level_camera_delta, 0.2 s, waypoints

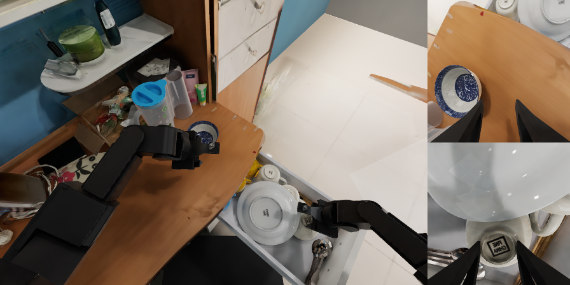R 330 730 101, -23 97 5, 31 2 95, 43. L -52 519 257, 40 88 24, -5 29 -96, 39. Base. Camera 646, -1 86 50, 100 2 0

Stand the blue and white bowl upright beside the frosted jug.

R513483497500500500457 L502493485500498488502 B500500500
